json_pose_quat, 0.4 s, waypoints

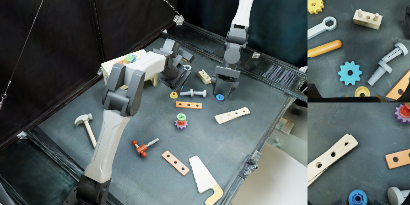R -82 -208 25, -16 53 -83, 96 29 0, 58. L 90 -93 42, -10 -58 -81, -99 16 0, 52. Camera -329 597 833, 41 -54 -74, -79 -61 0
{"right": {"position": [-0.082, -0.208, 0.025], "rotation": [0.233, -0.570, -0.769, -0.173], "gripper": 0.058}, "left": {"position": [0.090, -0.093, 0.042], "rotation": [0.235, 0.616, -0.725, 0.199], "gripper": 0.052}}

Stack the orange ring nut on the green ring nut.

{"right": {"position": [-0.083, -0.203, 0.019], "rotation": [0.240, -0.569, -0.767, -0.178]}, "left": {"position": [0.088, -0.091, 0.019], "rotation": [0.227, 0.621, -0.725, 0.192]}}
